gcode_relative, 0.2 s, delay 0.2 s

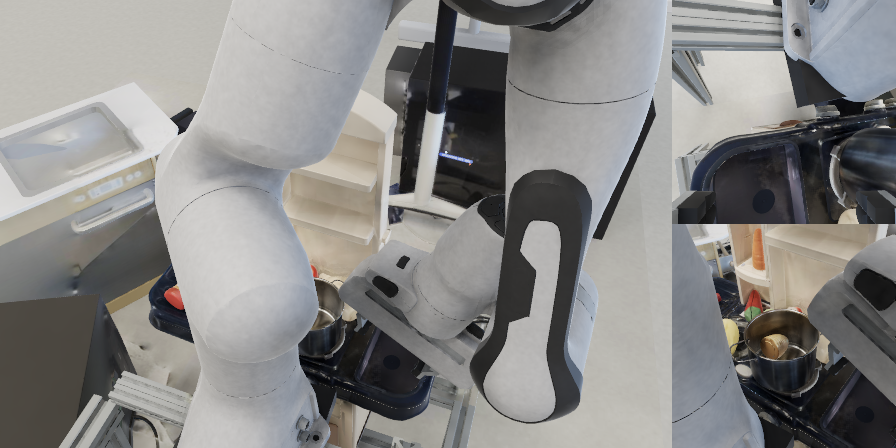R 111 -144 73, 0 37 -93, 22 91 36, 77. Camera -337 -205 732, 69 21 -70, 29 -96 0

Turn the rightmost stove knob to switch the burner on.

G91 G1 X0.0 Y0.0 Z0.0 A0.0 B0.0 C0.0 S78.0
